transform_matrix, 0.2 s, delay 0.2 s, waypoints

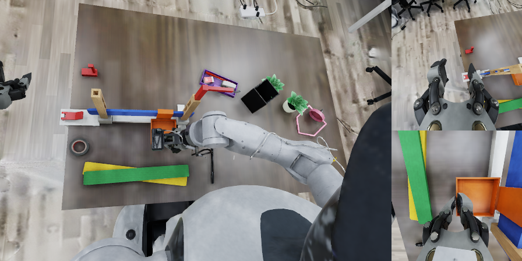R 301 96 48, 1 50 -86, 100 0 1, 3. L 434 490 270, 82 -16 -56, -19 -98 0, 47. Camera 141 208 875, 24 -26 -94, -6 -96 26
right matrix: 0.001 1.000 0.008 0.301 0.863 -0.005 0.504 0.096 0.505 0.006 -0.863 0.048; gripper: 0.003
left matrix: 0.548 -0.187 0.816 0.434 -0.102 -0.982 -0.156 0.490 0.830 0.002 -0.557 0.270; gripper: 0.047

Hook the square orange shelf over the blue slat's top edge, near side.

right matrix: 0.006 1.000 0.006 0.301 0.865 -0.009 0.501 0.096 0.501 0.002 -0.865 0.047; gripper: 0.000
left matrix: 0.549 -0.185 0.815 0.434 -0.102 -0.983 -0.155 0.490 0.830 0.002 -0.558 0.270
